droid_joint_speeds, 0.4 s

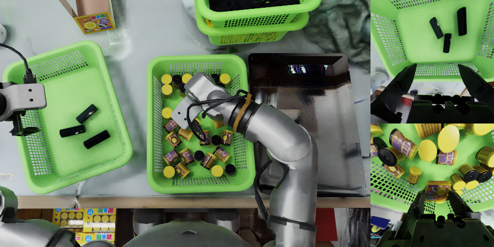R joints -92 -28 90 22 -3 14 76, 340 -59 80, 17 -20 -97, 73 68 -2, 46. L joints -85 82 -86 47 -22 -9 -84, 291 356 138, 11 -11 -99, -97 -25 -8, 81. Camera 145 9 708, 21 -1 -98, 0 -100 1

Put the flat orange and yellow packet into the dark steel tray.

[-0.01, -0.01, 0.00, 0.00, 0.00, -0.01, 0.01, 0.49, 0.00, 0.00, 0.00, 0.00, 0.00, 0.00, 0.00, 0.00]
